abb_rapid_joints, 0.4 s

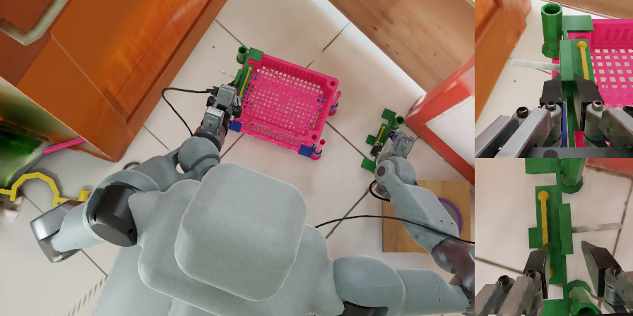R joints -32 39 -48 83 94 -13 31, 450 -297 62, 43 1 -90, -5 -100 -4, 31. L joints 84 -60 -1 -122 -36 23 -44, 412 162 277, 83 2 -56, 3 -100 2, 10. Camera 1 -3 1792, 15 6 -99, 37 -93 0
T_ROB_R: MoveAbsJ [-32.0,38.8,-48.1,82.8,93.9,-13.1,31.0], vmax, fine, tool0;
T_ROB_R: g_MoveTo 31.2;
T_ROB_L: MoveAbsJ [84.0,-60.3,-1.4,-121.6,-35.9,22.7,-43.6], vmax, fine, tool0;
T_ROB_L: g_MoveTo 9.9;

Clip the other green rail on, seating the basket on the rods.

T_ROB_R: MoveAbsJ [-31.9,39.8,-48.2,81.0,93.7,-13.1,30.2], vmax, fine, tool0;
T_ROB_R: g_MoveTo 0.0;
T_ROB_L: g_MoveTo 0.0;
